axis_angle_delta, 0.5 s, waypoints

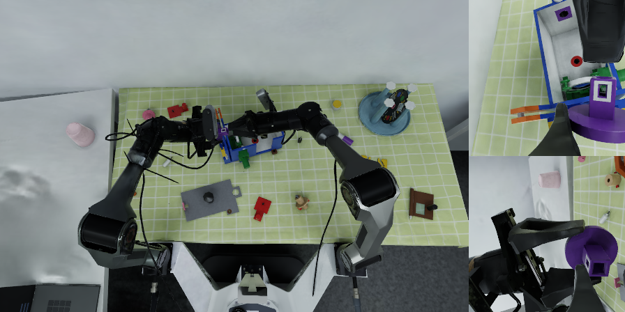R 356 43 216, 1 93 -36, -6 -36 -93, 31. L 351 98 206, 29 -58 -76, -95 -9 -30, 55. Camera -4 -1 999, 33 5 -94, 0 -100 -6

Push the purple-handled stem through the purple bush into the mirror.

right position: 1.4 -13.5 -4.3; rotation: -0.01 0.70 -0.71 33.3; gripper: 3.1
left gripper: 4.3
